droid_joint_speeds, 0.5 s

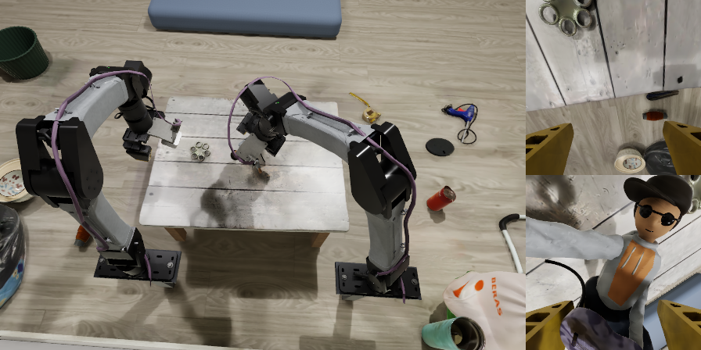R joints 44 117 93 -43 3 -109, 352 22 399, 32 25 -92, 39 84 36, 72. L joints 1 99 76 -67 0 97, 311 314 407, 0 1 -100, -99 12 0, 77. Camera -138 -19 1137, 45 2 -89, 6 -100 1

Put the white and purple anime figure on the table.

[0.03, 0.08, -0.14, 0.22, -0.01, 0.01, 0.31, 0.00, 0.00, 0.00, 0.00, 0.00, 0.00, 0.16]
